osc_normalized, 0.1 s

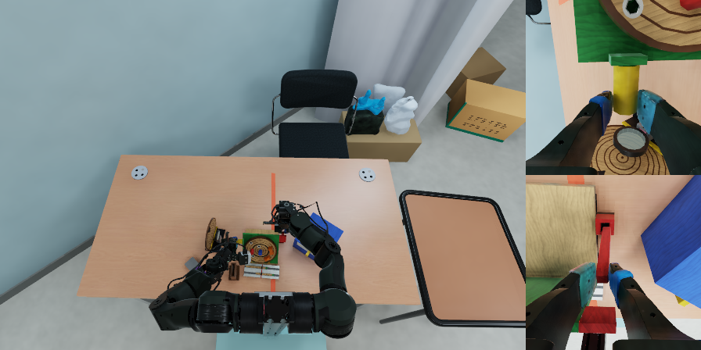R 347 -48 120, -4 0 -100, -2 -100 0, 9. L 299 152 124, 73 -29 -62, -64 4 -76, 18. Camera -84 30 1320, 51 1 -86, 1 -100 0

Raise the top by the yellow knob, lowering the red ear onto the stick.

[0.000, 0.000, 0.000, 0.000, 0.000, 0.000, 1.00, 0.000, 0.000, 0.000, 0.000, 0.000, 0.000, 1.00]
